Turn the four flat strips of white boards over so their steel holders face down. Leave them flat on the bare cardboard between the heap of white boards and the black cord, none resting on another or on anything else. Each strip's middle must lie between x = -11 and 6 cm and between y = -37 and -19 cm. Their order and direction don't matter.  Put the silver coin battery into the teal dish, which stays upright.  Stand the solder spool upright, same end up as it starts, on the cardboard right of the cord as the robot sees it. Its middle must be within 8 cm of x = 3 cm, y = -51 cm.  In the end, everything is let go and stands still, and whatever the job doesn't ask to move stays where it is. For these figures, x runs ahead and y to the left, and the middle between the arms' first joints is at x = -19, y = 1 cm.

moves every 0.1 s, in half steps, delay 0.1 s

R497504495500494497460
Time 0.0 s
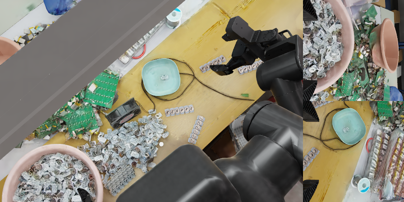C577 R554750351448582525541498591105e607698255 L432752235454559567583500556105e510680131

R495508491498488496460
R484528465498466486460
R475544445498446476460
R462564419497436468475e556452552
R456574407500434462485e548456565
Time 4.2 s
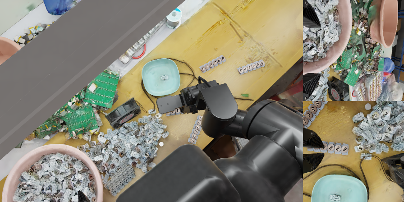C577 R526777313476596513467479592010e607698270 L438749236495551586593471522070e487674120

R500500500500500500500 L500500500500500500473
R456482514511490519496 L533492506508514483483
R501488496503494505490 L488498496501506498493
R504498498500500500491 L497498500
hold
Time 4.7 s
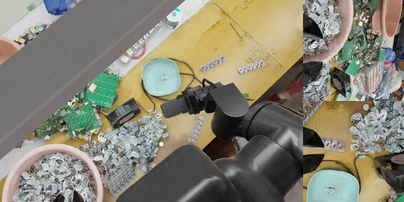C577 R527777313476596513467479592010e612695268 L439749236496551586593471522044e483674119

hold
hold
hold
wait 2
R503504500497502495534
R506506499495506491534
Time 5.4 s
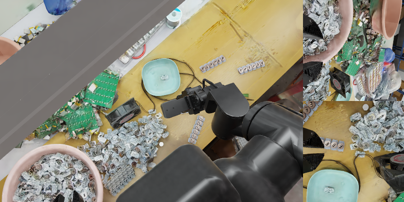C577 R527777313477597512467481592017e610696270 L439749236495551586593471522044e483674119

R514516501488516480525
R525524497481524470509
R514520501484522472500
R506516502488516480500
R502510504493508489500
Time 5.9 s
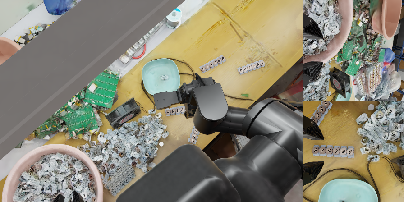C577 R532781311499600500481499598043e601701276 L439749236495551586593471522044e483674119

R501504506
Re496504492
Re497504490
hold
hold
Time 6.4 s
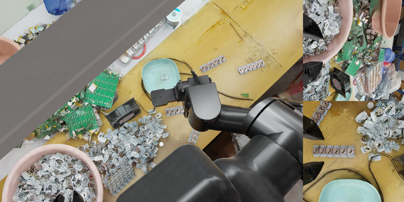C577 R532781312500600500482500598043e598703278 L439749236495551586593471522044e483674119

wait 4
R500506500500500500494
R500512500500500500494
R500530500500500500495
R502546501
R504544498
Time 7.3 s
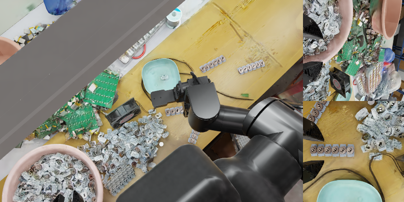C577 R532787312500600500482500598037e597704276 L439749236495551586593471522044e483674119

R504534498
R503520500
R501510498
hold
R500502500
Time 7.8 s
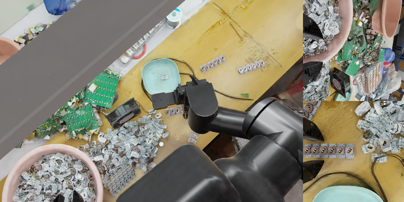C577 R533792312501600500482500598037e596705274 L439749236495551586593471522044e483674119

R499504502502500501489
R500506500500502500489
R500504497500502500475
R500502500500500500480
R499502502500500500485
